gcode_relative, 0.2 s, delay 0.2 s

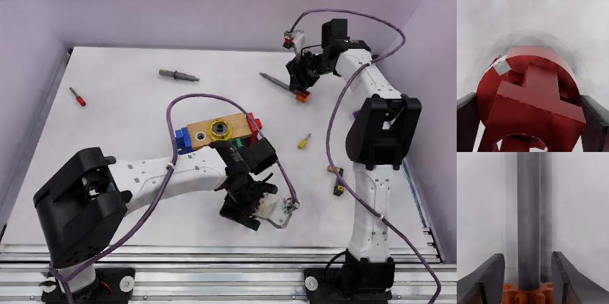R 593 -238 53, 45 46 -77, 78 -63 8, 30. L 172 -63 36, -27 -39 -88, -87 50 4, 62. Camera -2 3 704, 46 -3 -89, 0 -100 3

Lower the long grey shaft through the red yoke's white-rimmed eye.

T1 G91 G1 X0.0 Y0.0 Z0.0 A0.0 B0.0 C0.0 S30.2
T2 G91 G1 X-0.3 Y0.1 Z-0.5 A0.1 B0.2 C0.0 S20.4
